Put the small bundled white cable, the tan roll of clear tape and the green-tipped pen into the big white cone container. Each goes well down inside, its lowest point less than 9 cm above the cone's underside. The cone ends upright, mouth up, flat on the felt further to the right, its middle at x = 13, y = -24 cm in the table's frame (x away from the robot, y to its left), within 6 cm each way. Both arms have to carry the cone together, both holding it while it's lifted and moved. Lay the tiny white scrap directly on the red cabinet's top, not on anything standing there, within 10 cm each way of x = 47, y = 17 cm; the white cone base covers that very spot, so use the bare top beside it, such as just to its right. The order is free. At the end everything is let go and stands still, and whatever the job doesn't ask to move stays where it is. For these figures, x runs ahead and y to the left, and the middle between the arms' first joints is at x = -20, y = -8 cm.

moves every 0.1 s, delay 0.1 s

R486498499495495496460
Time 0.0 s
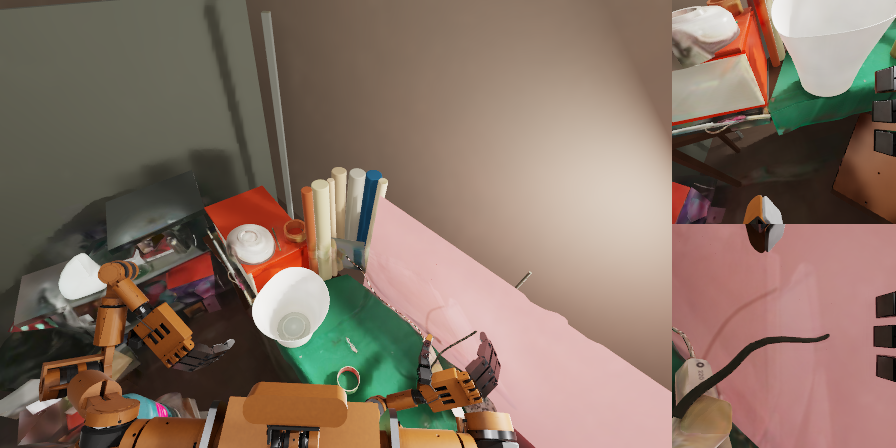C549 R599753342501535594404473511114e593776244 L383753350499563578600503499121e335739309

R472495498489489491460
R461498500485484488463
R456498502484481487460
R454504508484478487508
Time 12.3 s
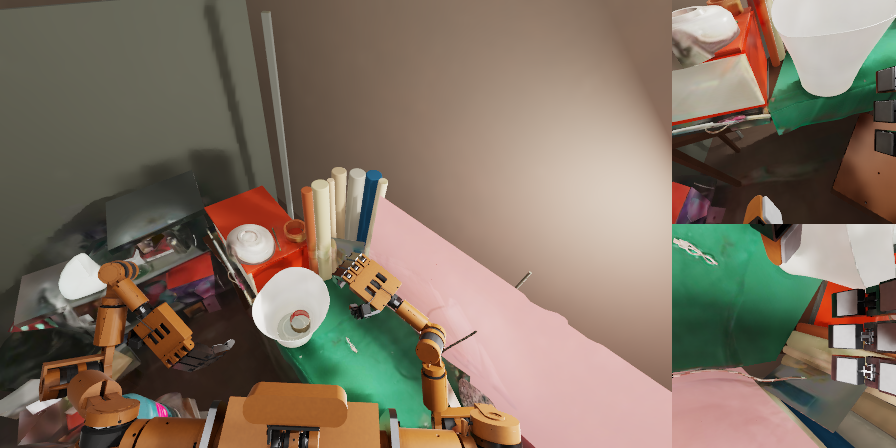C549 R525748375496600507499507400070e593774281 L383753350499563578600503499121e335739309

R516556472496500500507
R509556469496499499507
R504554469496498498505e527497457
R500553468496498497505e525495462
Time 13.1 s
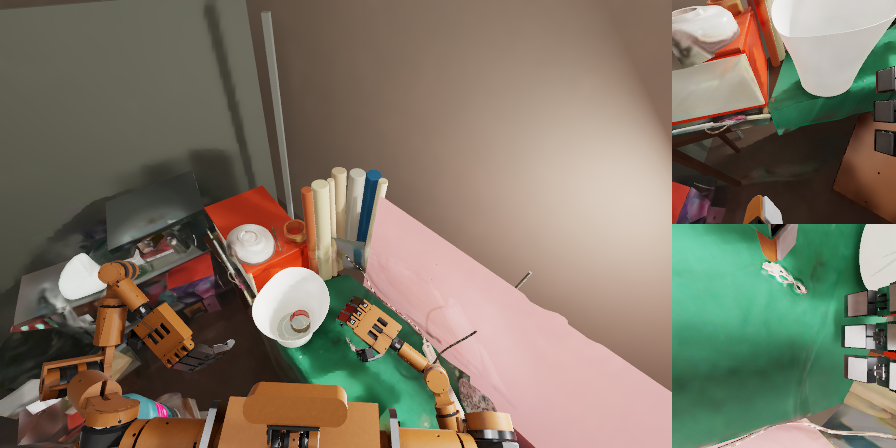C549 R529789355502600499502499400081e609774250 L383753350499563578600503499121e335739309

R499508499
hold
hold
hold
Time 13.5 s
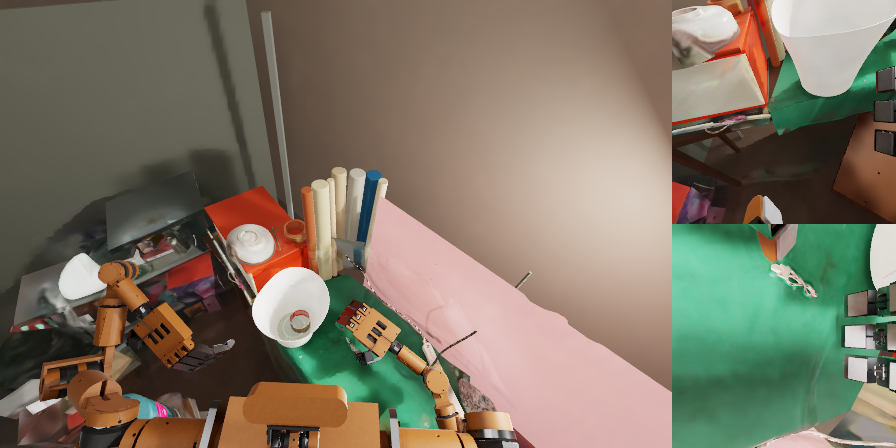C549 R529791355501600499502499400081e609774248 L383753350499563578600503499121e335739309

R501506499500498500500
R501513498
R500512497499498501500
R500509498499497500500
R500504499
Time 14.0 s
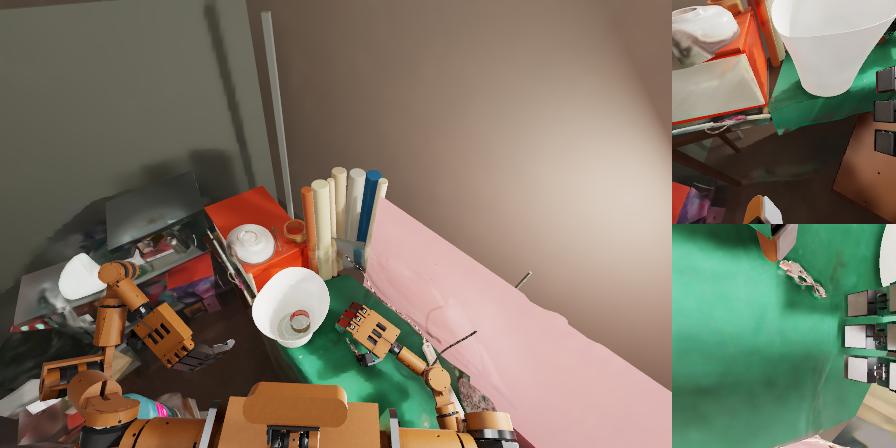C549 R529796354501600498505498400081e610774249 L383753350499563578600503499121e335739309

hold
hold
hold
R500501500
R500502500
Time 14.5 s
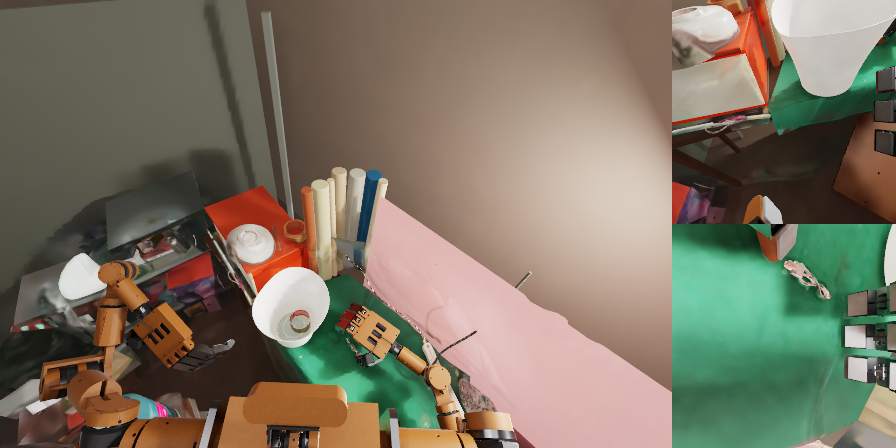C549 R529796354502600499506499400081e610774249 L383753350499563578600503499121e335739309

R500503500
R500503500
R500500500
R500500500
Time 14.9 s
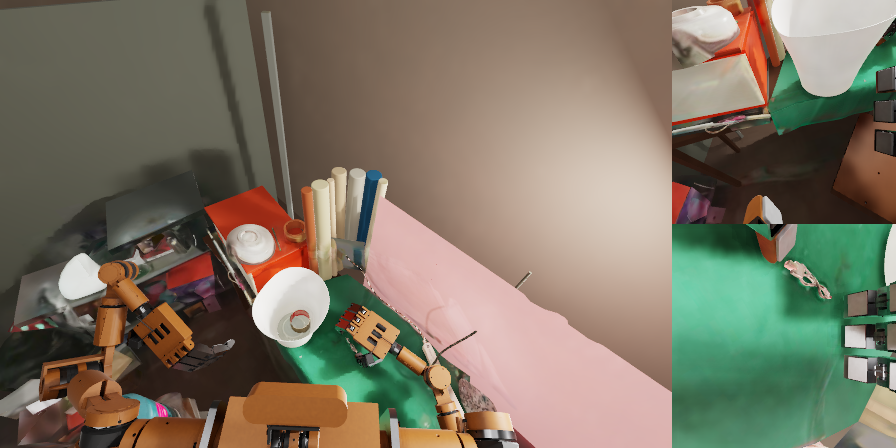C549 R529797354501600498506498400080e610774249 L383753350499563578600503499121e335739309

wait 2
R500500501500501500495
R499500502500501500495
R498501503500500500493
R498501503500500500492
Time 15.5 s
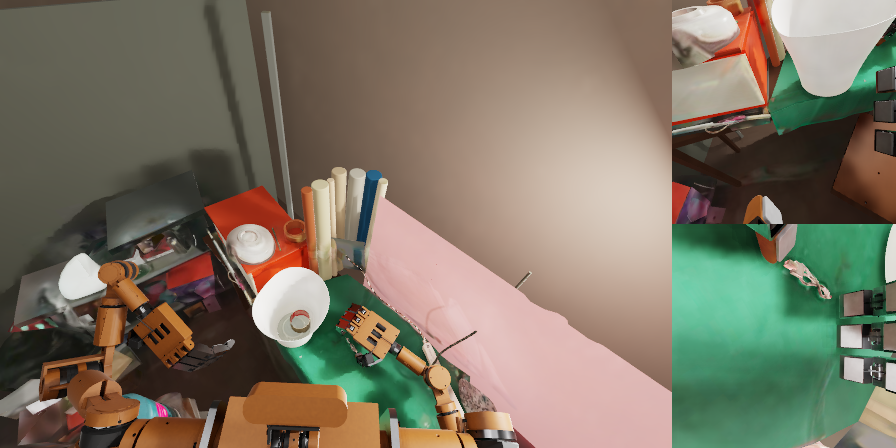C549 R529797355501600498506498400065e610774250 L383753350499563578600503499121e335739309

R498502502500500500496
R498503503500500500494
R499502501
hold
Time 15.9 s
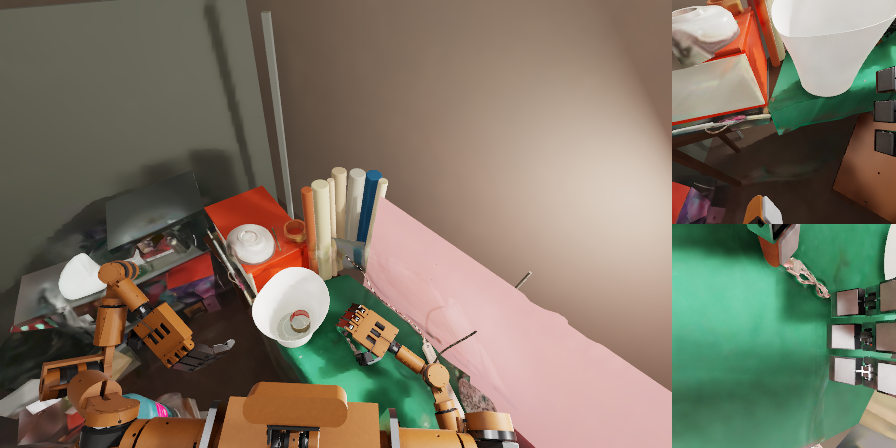C549 R528797356501600498506498400061e609774251 L383753350499563578600503499121e335739309

hold
hold
R500500501500501500487
R500500501501501500487
hold
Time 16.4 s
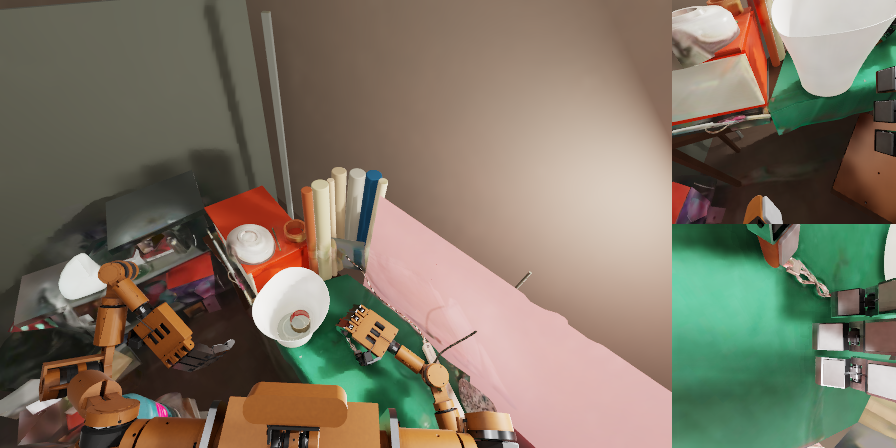C549 R528797356501600499505499400048e609774251 L383753350499563578600503499121e335739309

hold
hold
hold
hold
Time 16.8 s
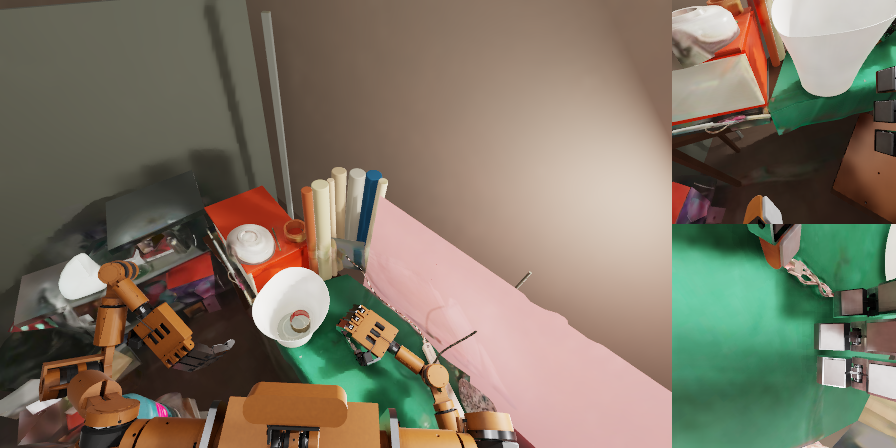C549 R528797356501600499505499400048e609774250 L383753350499563578600503499121e335739309

R500497500
R500494500
R501492500
R500488500
R500485500
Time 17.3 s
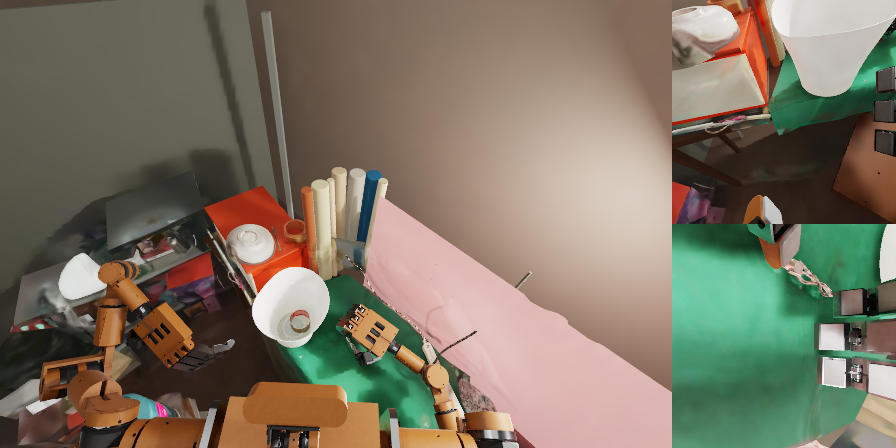C549 R528794355501600498505498400048e609774250 L383753350499563578600503499121e335739309

R500484500
R501490501
R501498501
hold
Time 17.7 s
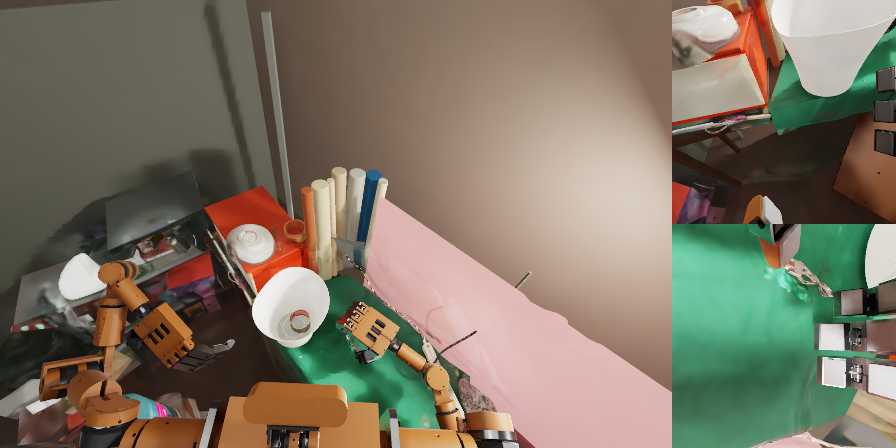C549 R528790355501600499505499400047e610774252 L383753350499563578600503499121e335739309

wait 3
R500486502
R501472505
R504459512502498500500
R505449517502497501500
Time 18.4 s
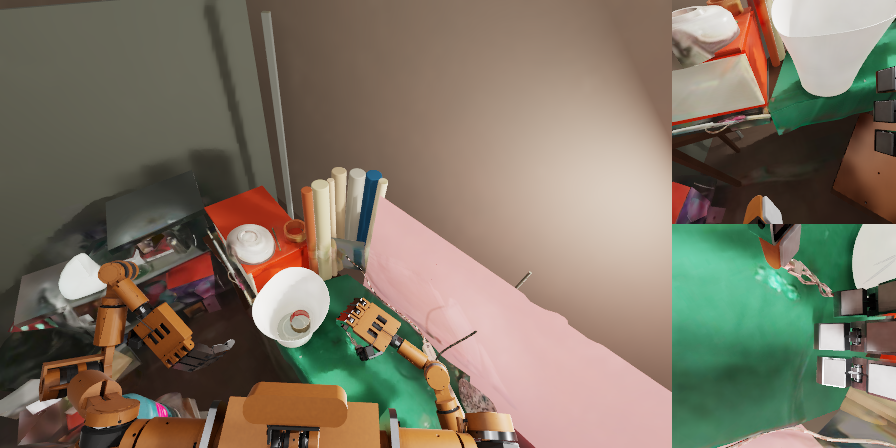C549 R528780357500600498507498400047e610774257 L383753350499563578600503499121e335739309

R502445519502498502500
R500443520503498502500
R494444518502497501500e500493553
R488444516502497500500e496489558
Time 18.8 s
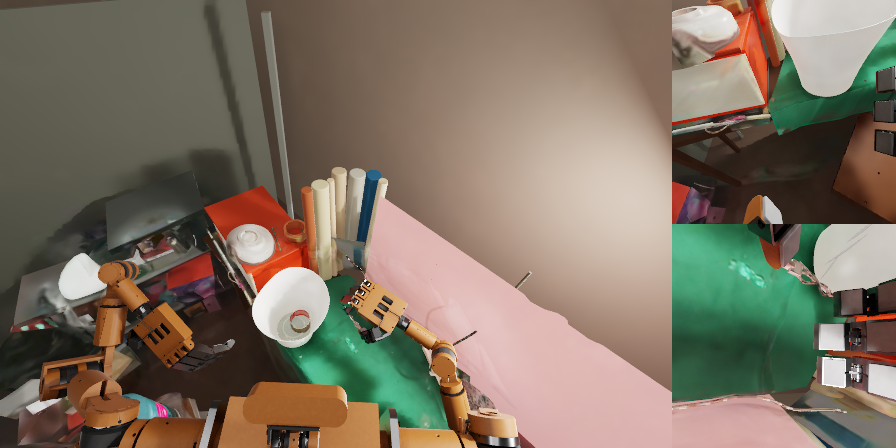C549 R528756365497600500510500401047e609772276 L383753350499563578600503499121e335739309

R479446514502497498500
R471449511501497497500
R461459506501497496500
R453468502500497495500
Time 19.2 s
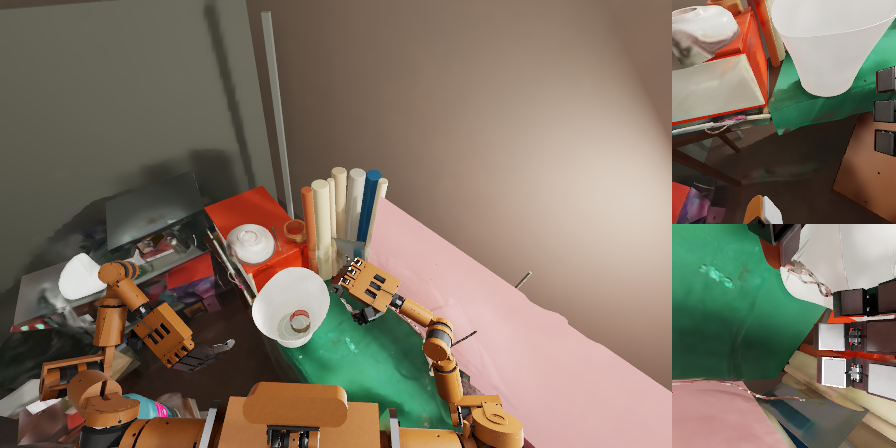C549 R516735369501600501515501401048e599766299 L383753350499563578600503499121e335739309

R446480498498496493500e435480535
R441489495497496492500e430479525
R438492492495496493500
R440497491495496492500
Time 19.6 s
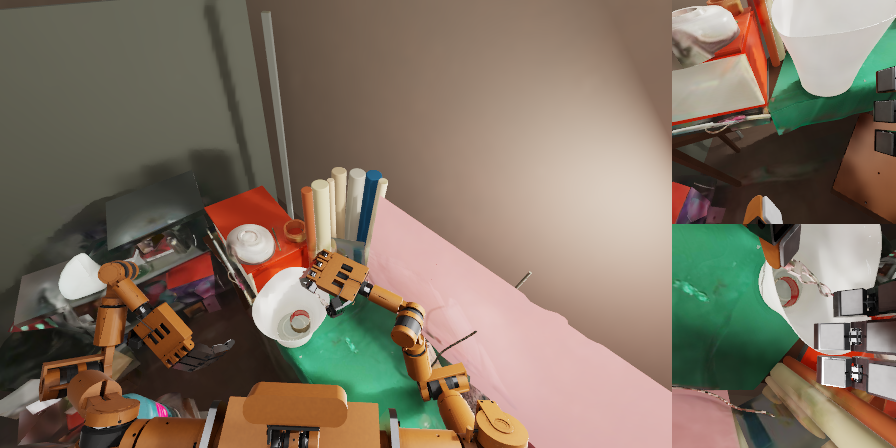C549 R492730368511599494520492402048e576758312 L383753350499563578600503499121e335739309

R450509491496497491500e448481501
R459519493496497490500e453487492
R474535493495498488500
R489551496495498486500
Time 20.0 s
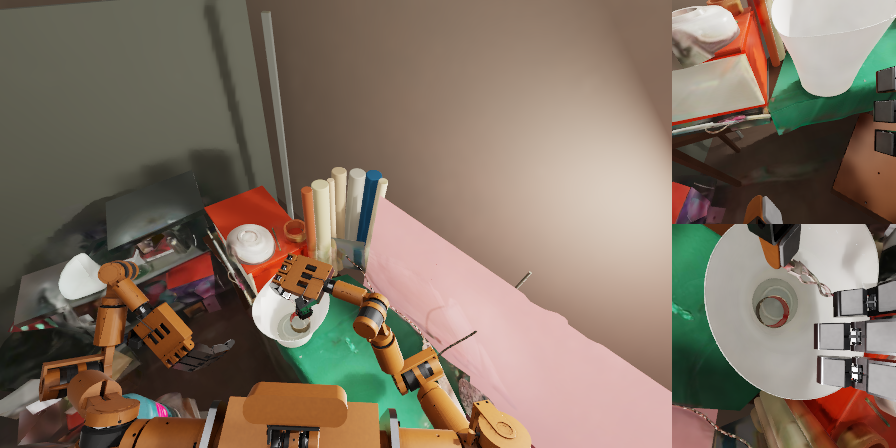C549 R474738365526596489522483404048e560752313 L383753350499563578600503499121e335739309

R497553499496499485500
R500553500495499485500e491501494
R500546500497499488500e492502493
R500540498497499490500
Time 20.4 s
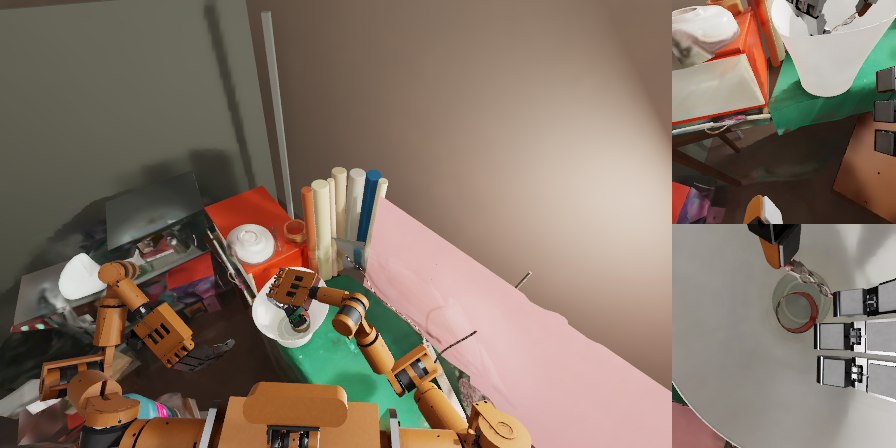C549 R474761366546587483519472406048e557752311 L383753350499563578600503499121e335739309

R501536499498500494500
R501532500499500497500
R501523499
R501515499
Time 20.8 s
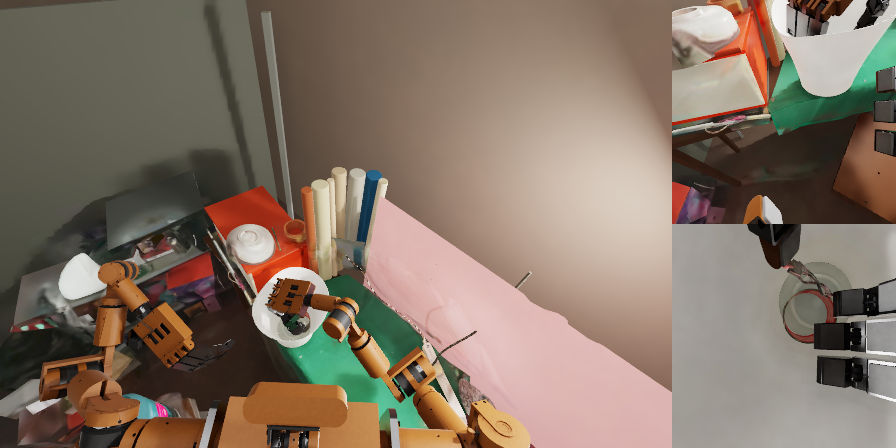C549 R474774365552583482517469407048e557755309 L383753350499563578600503499121e335739309

R500507500
hold
hold
hold
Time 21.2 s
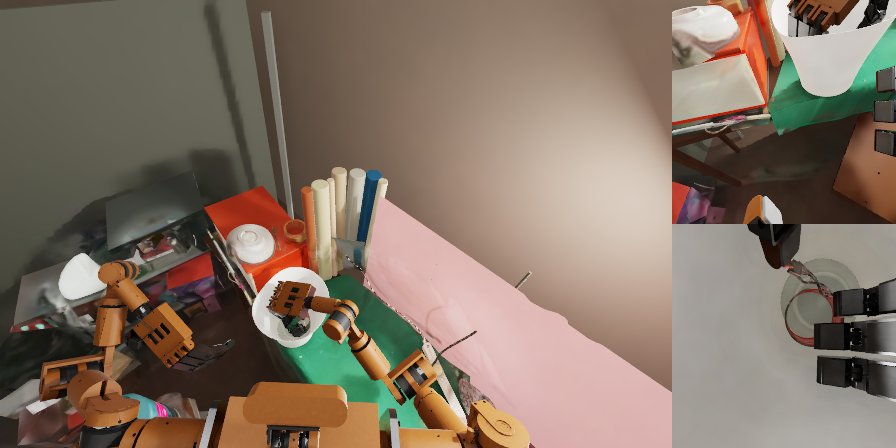C549 R474775365552584482517469406048e558756308 L383753350499563578600503499121e335739309

R500500499500500500516 L500500500500500500493
R500500500500500500516 L500500500500500500493
hold
hold
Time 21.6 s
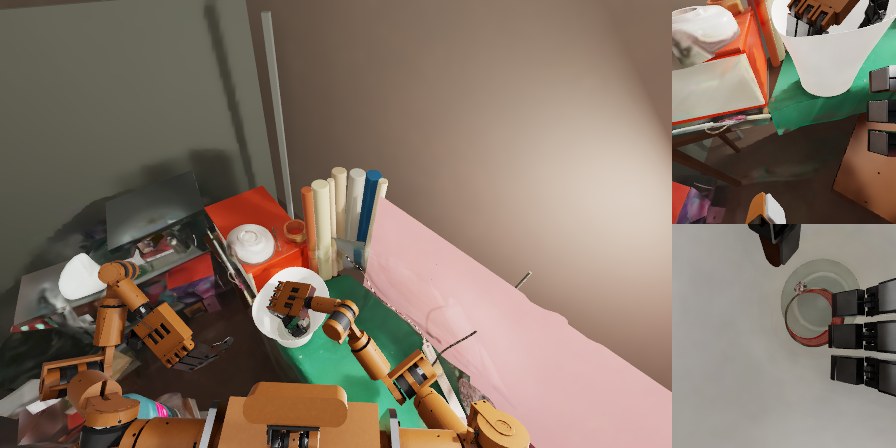C549 R474775365552584482517469406062e558756308 L383753350499563578600503499114e335739309

hold
hold
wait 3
R499483500500500502500
R499467500501500503500
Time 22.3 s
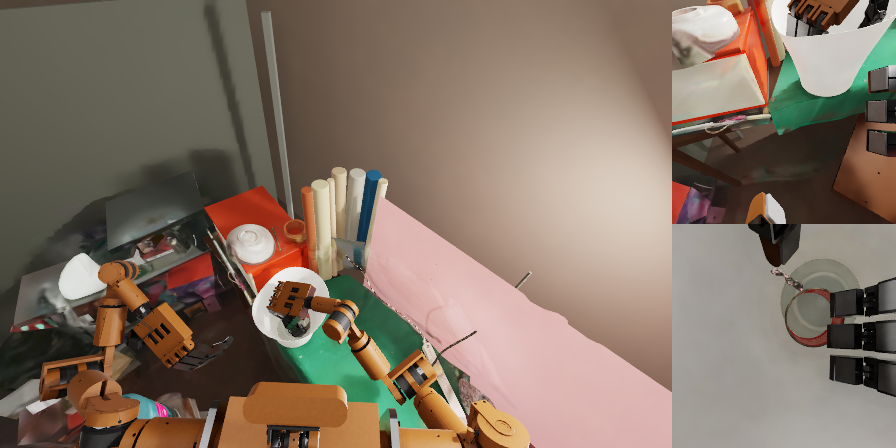C549 R475774365552584481517468407062e557755309 L383753350499563578600503499115e334739309

R499454501502501507500 Le486488492
R498446501503501511500 Le481484490
R499444500504501513500 L509491502493499497477
R500443500505501515500 L519480505486498493477
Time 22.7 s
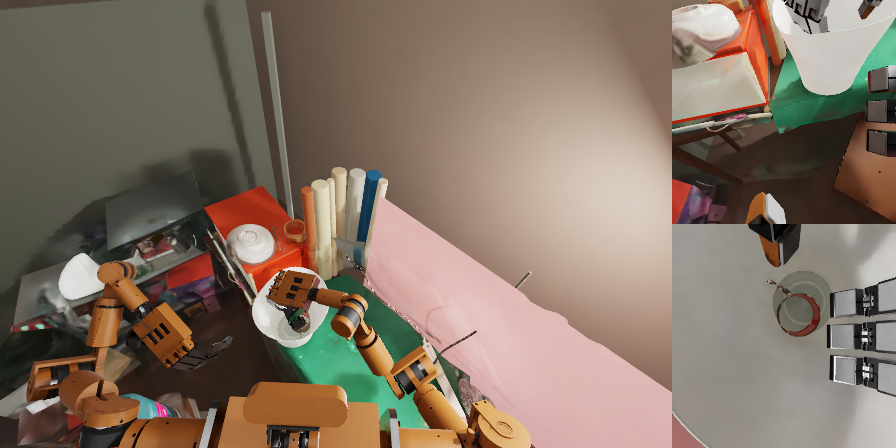C549 R474752365538591485520476405062e557752312 L383752350498566575600503500088e333735310

R502450499503499512500 L530476509481496491490e512484526
R502457497501498509500 L536476512478494491486e516484527
R506477493496494503492 L541480519477491492491
R510496489493490498492 L545486522477490494488
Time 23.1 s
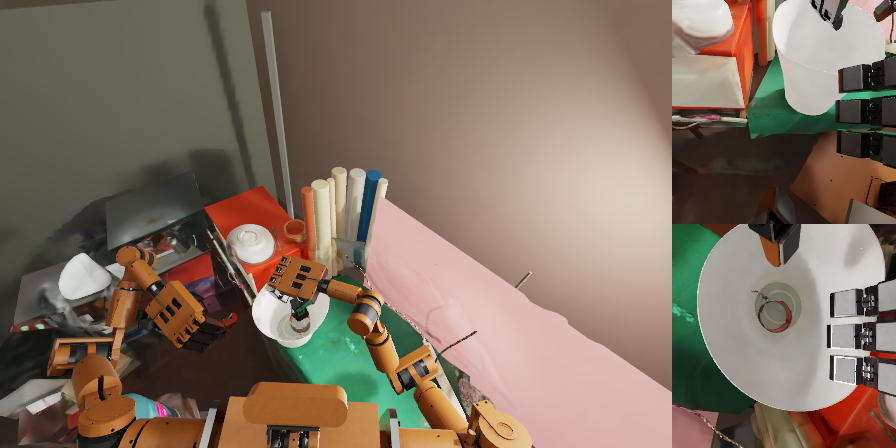C549 R475734363526596487527480406052e558751314 L398742354503586550599491508063e343732322

R518508487495488504496e512507499 L546493524478488496492
R523514486498487510495e525524488 L547500525479488498490
R529513488502489517500 L547506527480487500495
R532512490506491521500 L546511527483487501493
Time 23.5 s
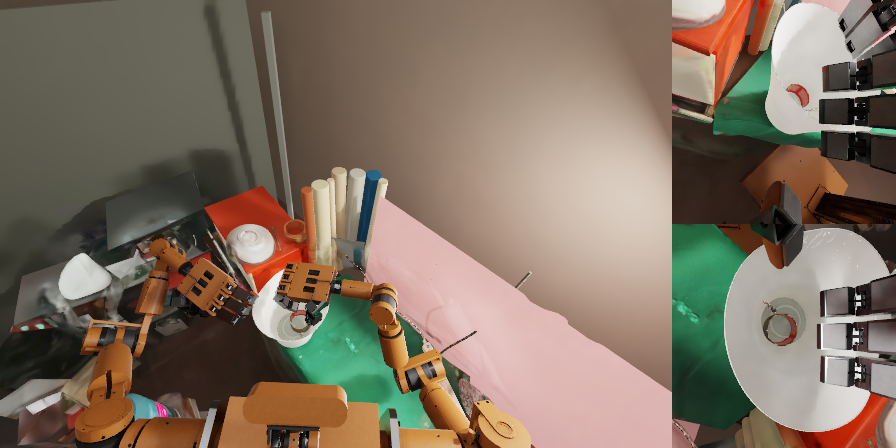C549 R484738358516598490546484413049e565755312 L419740363501598519596494526046e358733331

R525509491504494516500 L539513524487488502500
R517506493502496510500e526516485 L533514521490489502500
R508502497501498505500e518508495 L521512516494492502500
R502501498 L511510512497494502500
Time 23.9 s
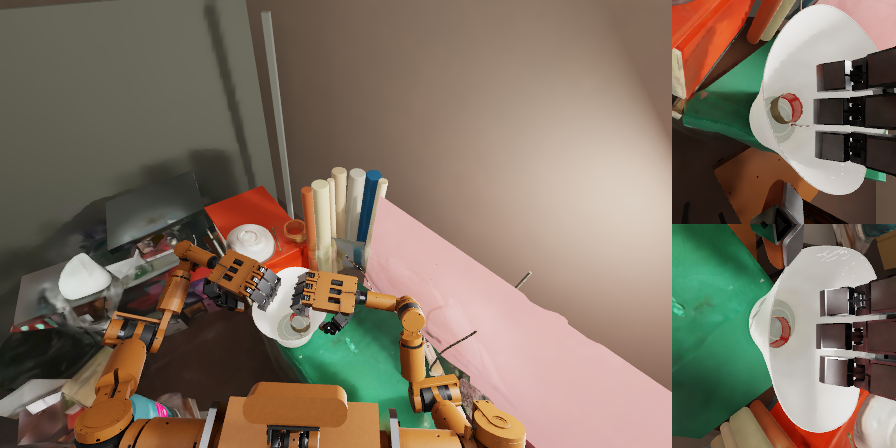C549 R493741356500600496553497415049e575764303 L435743370499600502593500538047e367734334

L503508508499496502500
L497507506501497501500
L495506505501497501500
L496506505501497502500
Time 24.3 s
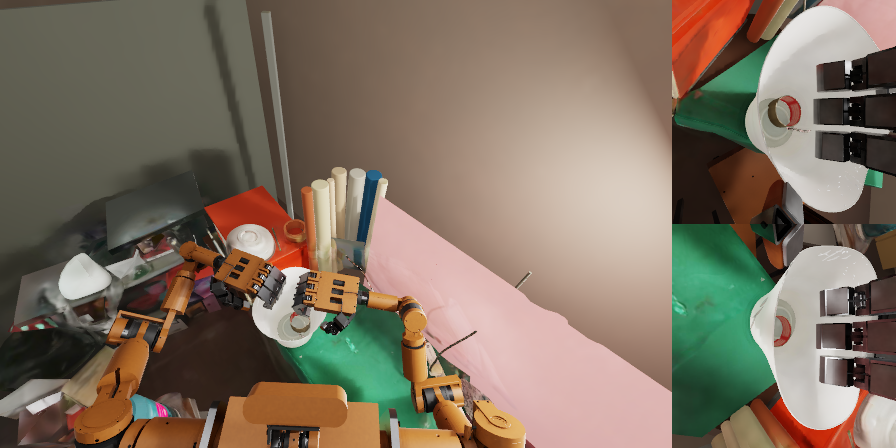C549 R493741356500600496553497415049e576764303 L437744370498600500592502539047e369734334

L496506505501498502500
L495506505
L497503504
L498502502
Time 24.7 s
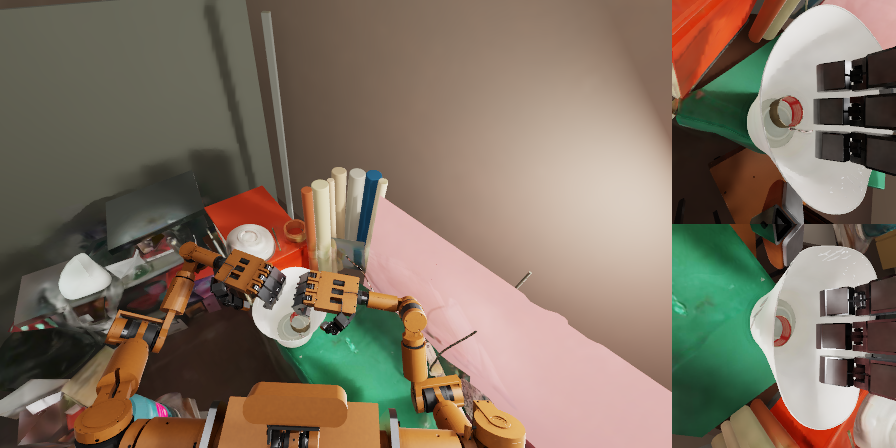C549 R493741356500600496553497415049e576764303 L437745371497600501592502540047e368734334

L499502501
hold
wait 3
R499515501 L501514500
R499531501 L501527500
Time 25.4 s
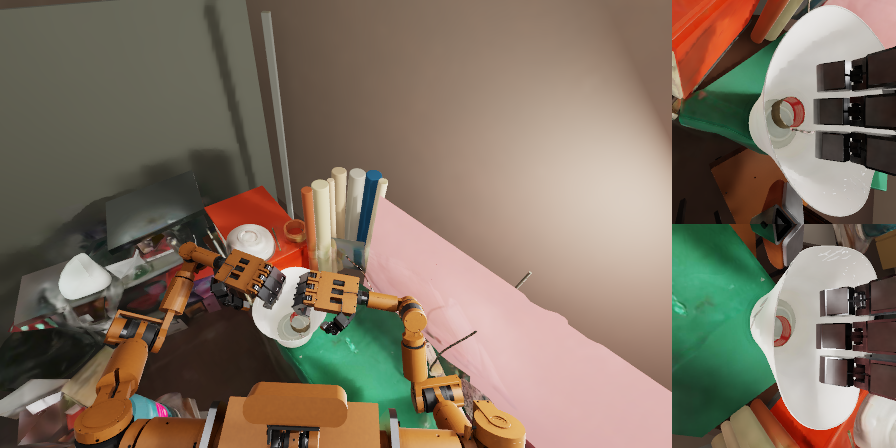C549 R492742357499600497553498415049e576765302 L437747372498600502591501541047e368735334

R496532502 L503531500
R492528505 L505529500
R492519505 L505520500
R493510504e503500501 L503512500
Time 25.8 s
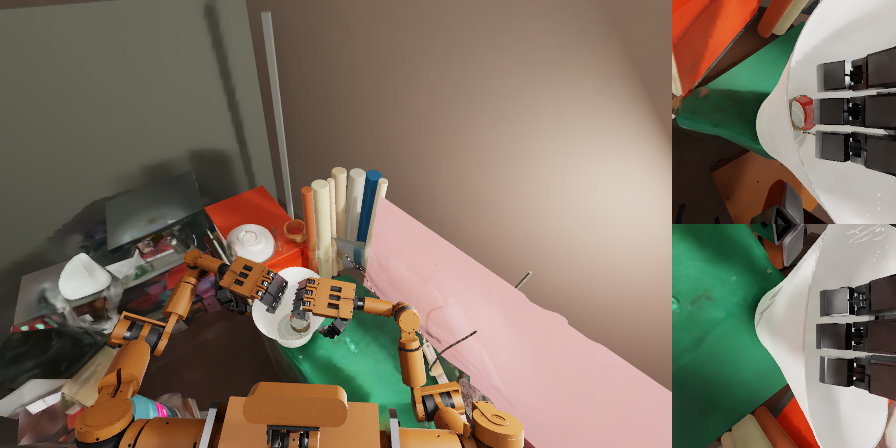C549 R490755359500600496553497415049e577767298 L438759372497600501591502541047e369737333

R496503502e504500502 L502505500
hold
hold
hold
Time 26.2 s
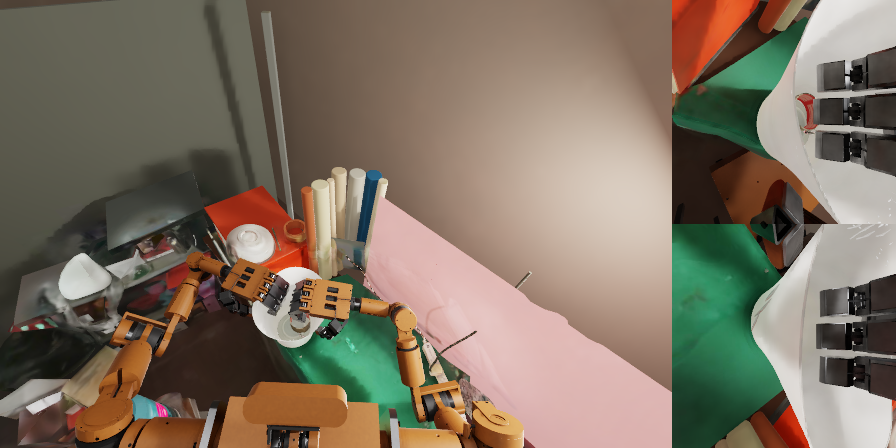C549 R488756358499600496554497416049e577767298 L438760372497600501591502541047e370737332

hold
R500500500500500500467 L500500500500500500469
R500500500500500500467 L500500500500500500469
hold
hold
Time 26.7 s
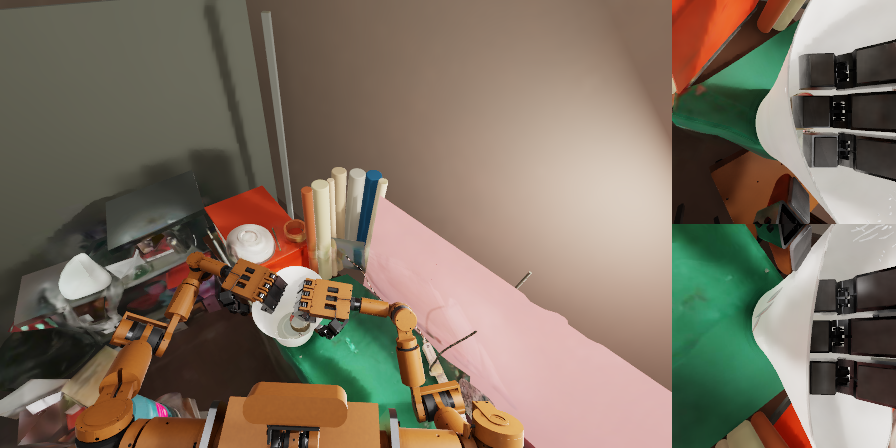C549 R488756358499600496554497416014e577767298 L438760372497600501591502540014e370737332

hold
hold
hold
R500500500500500500487 L500500500500500500487
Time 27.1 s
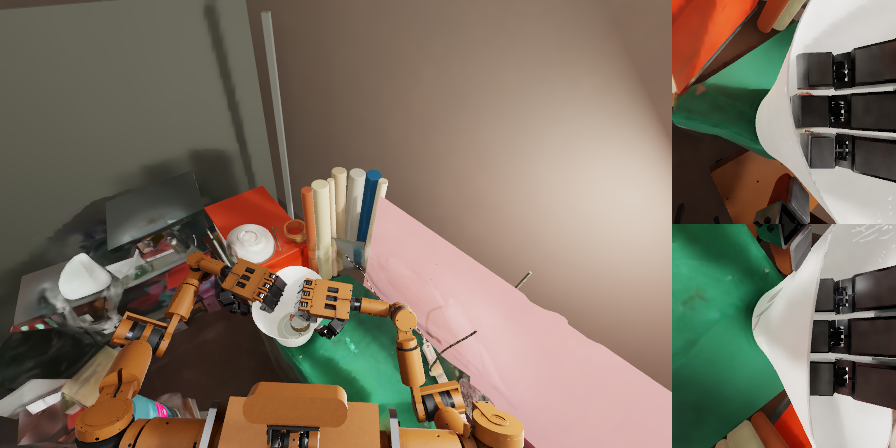C549 R488756358499600496554497416015e577767298 L438760372497600501591502540015e370738332

R500500500500500500487 L500500500500500500487
L500500500
R500500500 L500500500
L500501502
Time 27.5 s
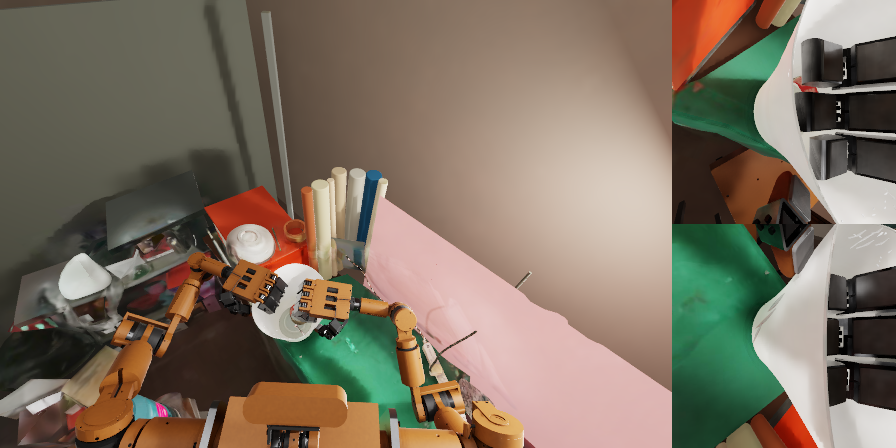C549 R488756358499600496554497416000e577767298 L439761371497600502592502540000e371738332

hold
hold
hold
hold
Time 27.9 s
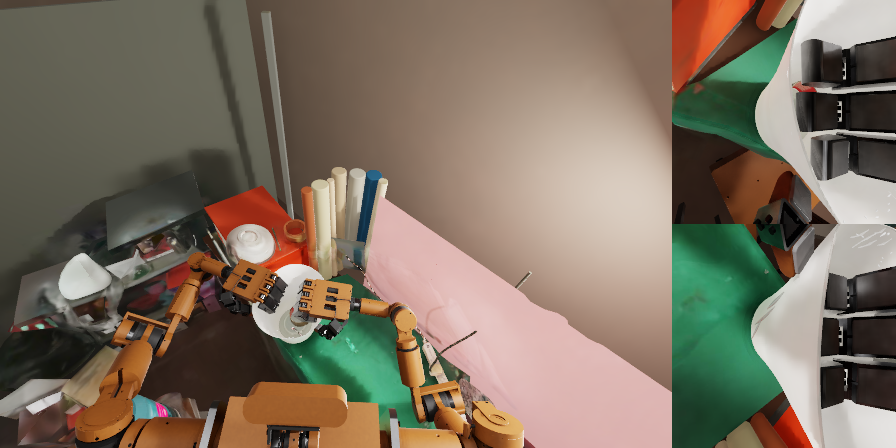C549 R488756358499600496554497416000e577767298 L439761371496600501592503540000e371738332

R502495499 L502494499
R503490498 L503489498
R510487495 L511487495
R517486492 L518487492
R528490487 L528490486
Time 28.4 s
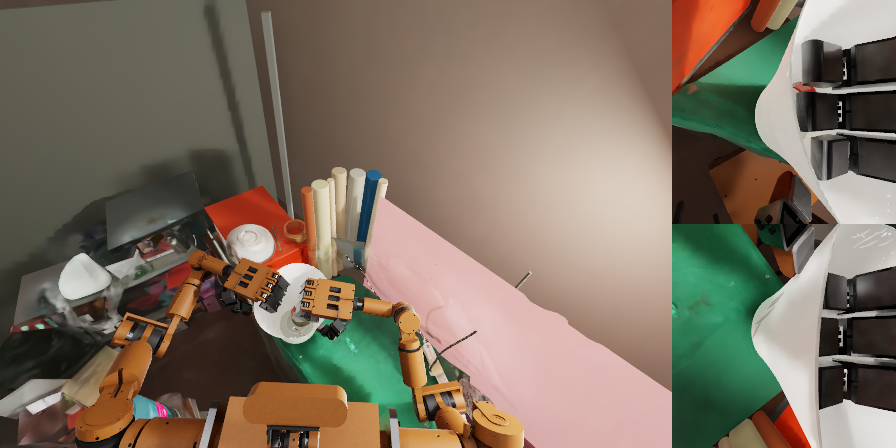C549 R492751355500600496554497416000e580768297 L443755369496600501592503540000e371739331

R537493482 L536493482
R542497479e534508487 L541497479
R544500478e538507485 L543499477
R545501477 L544500477
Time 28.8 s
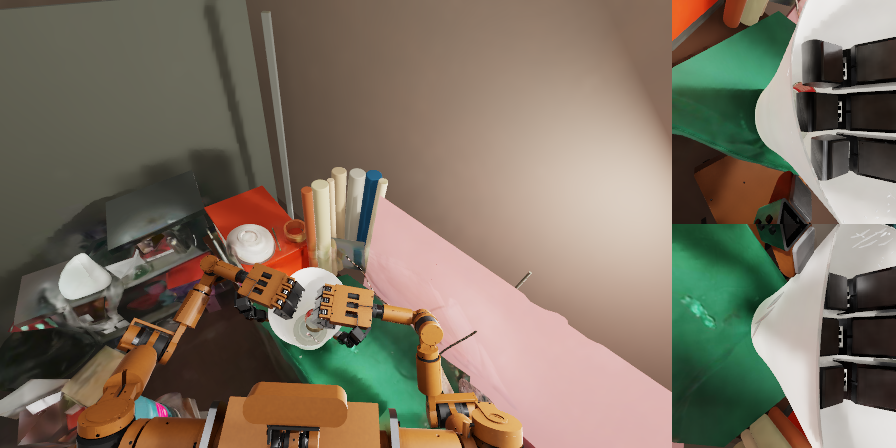C549 R509749347499600496554497416000e591770292 L460753360497600501592502540000e375745328

R545502477 L545500477
R544501477 L545500476
R544501477 L544500477
R545501477e540498475 L544501477
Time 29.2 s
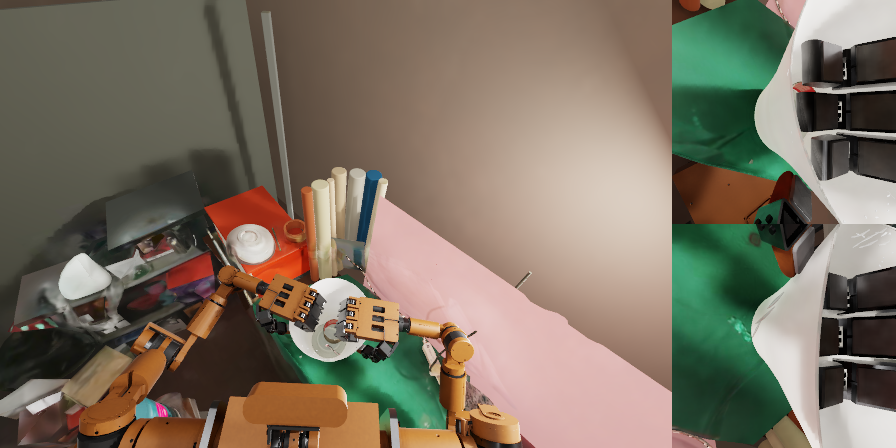C549 R530749335499600496554497416000e607772281 L481753349497600501592502540000e384750324

R545501476e542495473 L545500477
R545501476 L545500477
R544501477 L544500477
R541504478 L541503479
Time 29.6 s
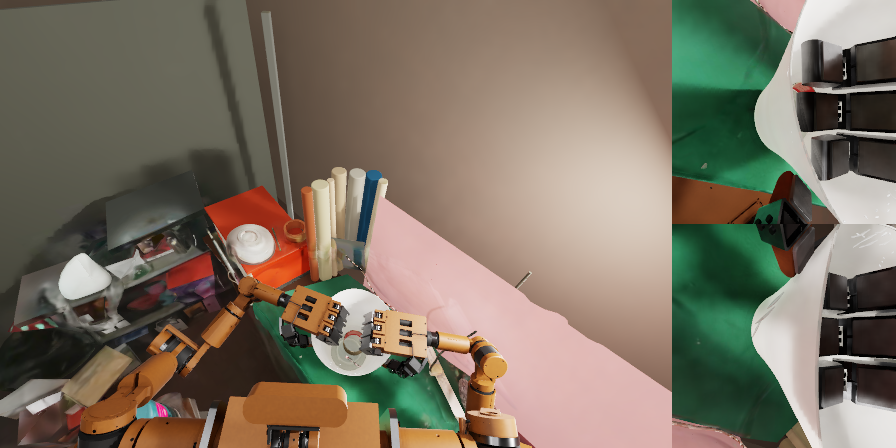C549 R547749326499600496554497416000e619770270 L498753340497600501592502540000e392753322

R537507479 L538506481
R528510484e521491473 L529510485
R521513489e517492477 L521512488
R512513493 L512512493
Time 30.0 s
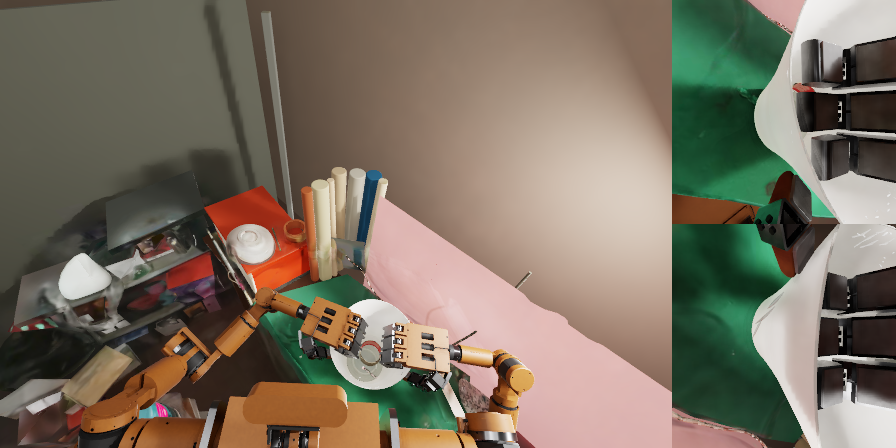C549 R559753320499600497554498416000e626768259 L510757333497600502592502540000e400755319

R506512496 L506512497
R502509498 L503509499
R501506499 L501505499
R501502500 L500503499
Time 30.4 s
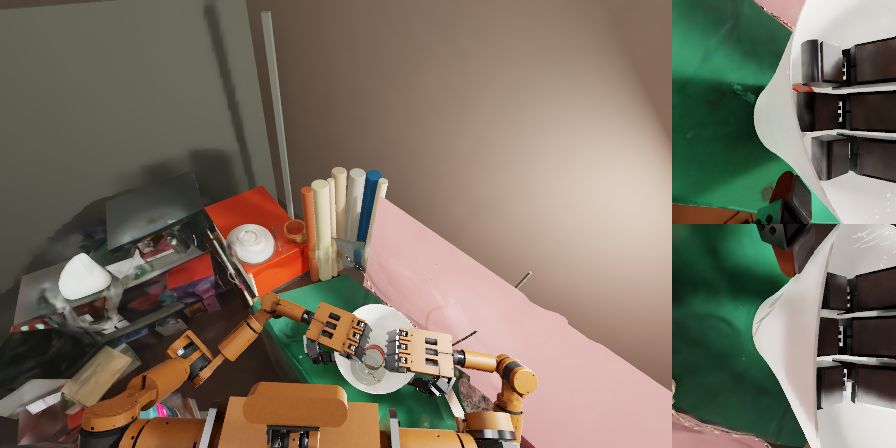C549 R561757319500600496554497416000e627767255 L512761332497600502592502540000e402756317

hold
hold
hold
R500500499499499500514 L499500500500500500514
R501500499499499500512 L499500500501500500512
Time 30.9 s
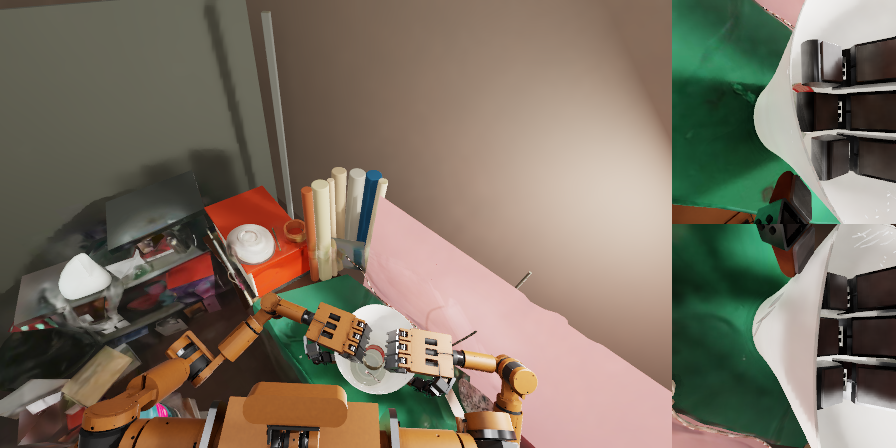C549 R561757319499600496554497416010e626767255 L512761332497600502592502540010e401756317

R501500499500500500519 L498499500500500500519
R501499499500500500515 L498499499500500500515
R502498498500500500520 L498499499500500500520
R502498498500500500516 L497498500500500500518
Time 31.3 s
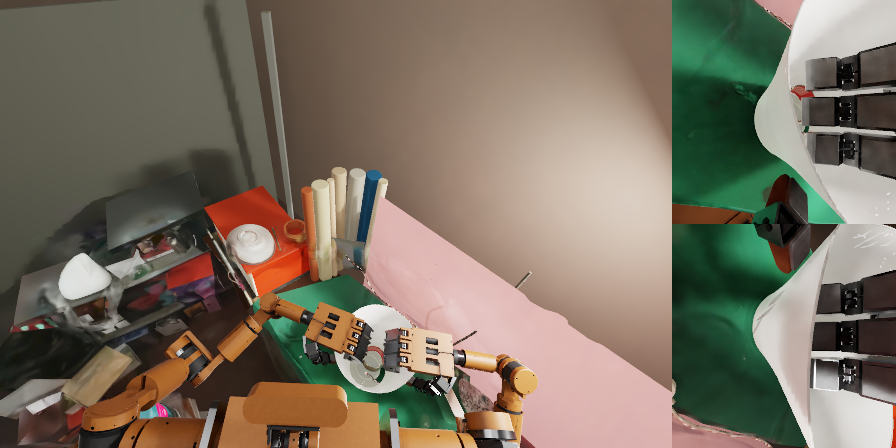C549 R562756319499600496553497415042e627767255 L511761332497600502591502541043e401756317

R501488498 L498486500
R501477498499502500500 L500475500
R501469498500503500500e520489503 L498467503
R502465498500503500500e524486504 L495463506500498500500
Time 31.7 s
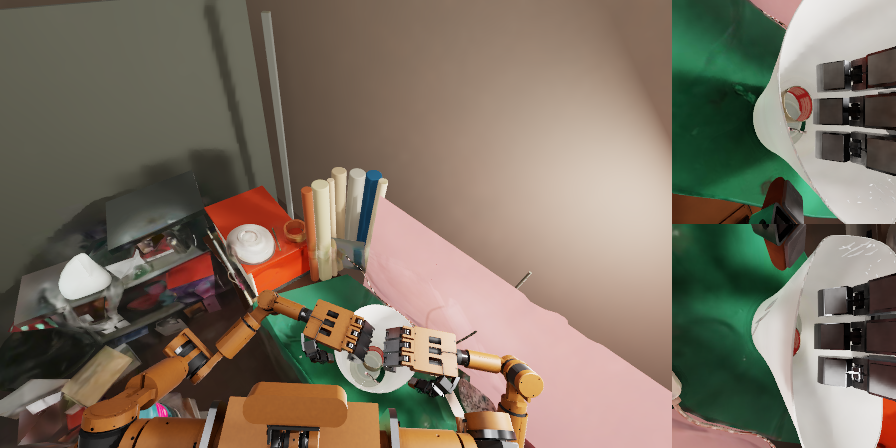C549 R562748318499600495551496414045e631764255 L510752332496600501591503540046e399754320

R509464498500505501507 L488465517500493501509
R516464499501506501507 L482470526501490502509
R527465499501507502505 L474476536501486503505
R535468499501508503506e520481482 L468480543500484503506
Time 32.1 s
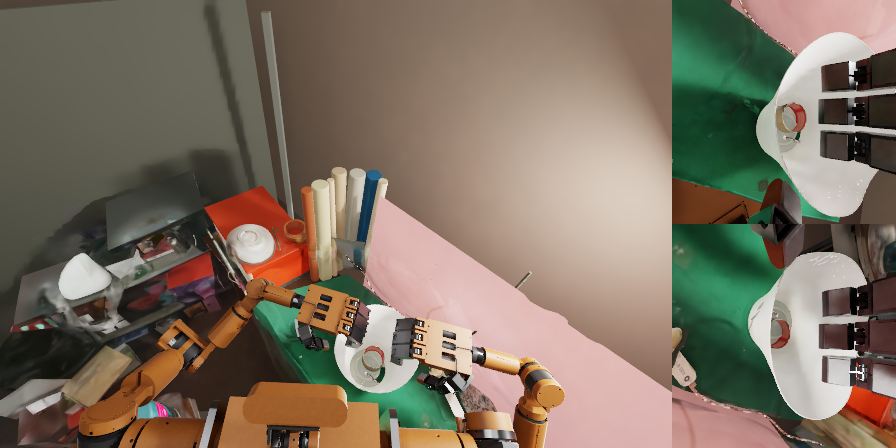C549 R569732317497600497543498410057e639758254 L503738342494600500585505553059e393748326

R540469498501509503500e516483480 L465483546500483504505
R544469498501510503505 L465485546500482504506
R539474498501508504505 L464487545500482504504
R533478499501506503500 L462488546501482505507
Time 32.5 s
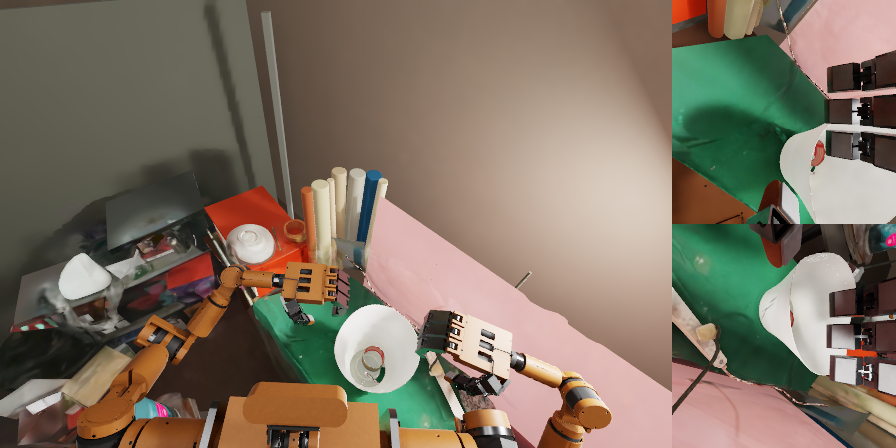C549 R586720316491600500530502405061e644753248 L489732362488599496568511573068e380743330

R523484499501504502500 L461490545501481504505
R514490499501503501500 L461491545500481504506
R507496499e503495494 L460492545500481504505
R502499499e503495494 L460493544501481504506e480490500
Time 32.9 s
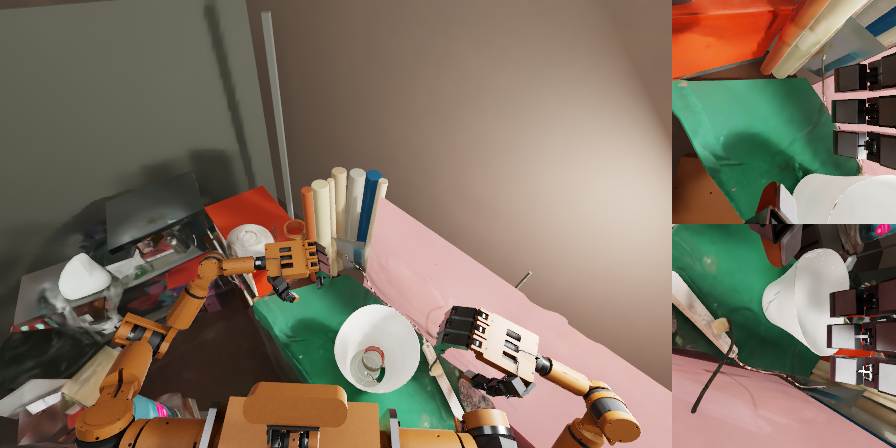C549 R593715316490599501525504403061e646751247 L473728381484598492544515589077e368738332

L458494545501481503505e483492499
L459495544500481502506
L461496545500481502505
L462496545501481502507
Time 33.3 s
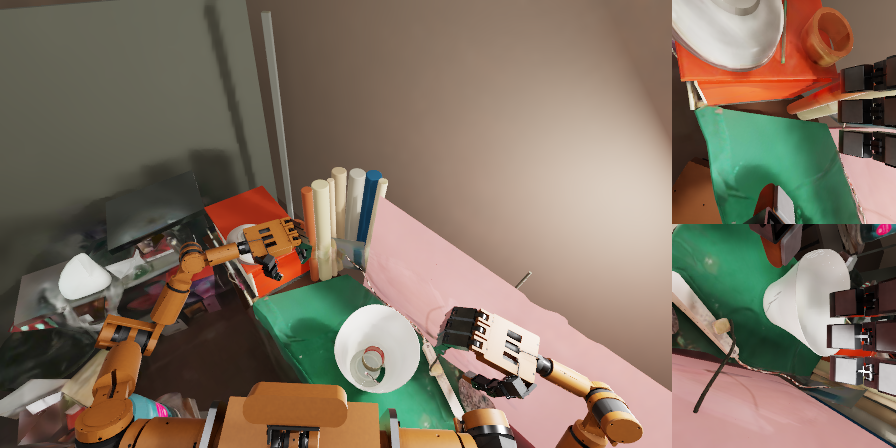C549 R593715316490599501526503403061e646750246 L456725400484598487517515597087e362734332

L465497547502480501507
L468499550502480500508e512507502
L475502553503480498509e528516503
L481504556503479496510
